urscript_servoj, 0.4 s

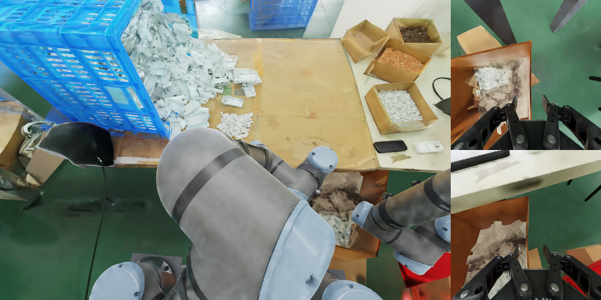R joints -125 -135 -139 36 97 -12, 345 -617 -100, 49 -20 -85, -38 -93 0, 60. L joints -131 -128 -109 -33 90 -199, 345 -229 -91, 0 0 -100, 38 93 0, 61. Camera 74 2 754, 47 7 -88, 7 -100 -4
servoj([-2.1883, -2.3641, -2.4329, 0.6320, 1.6921, -0.2023]) # right
rq_move(80) # right
servoj([-2.2876, -2.2301, -1.9024, -0.5786, 1.5688, -3.4767]) # left
rq_move(79) # left

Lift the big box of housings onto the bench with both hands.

servoj([-2.1620, -2.6058, -2.2756, 0.7672, 1.6855, -0.1728]) # right
rq_move(90) # right
servoj([-2.2696, -2.4159, -1.8612, -0.4336, 1.5687, -3.4487]) # left
rq_move(88) # left
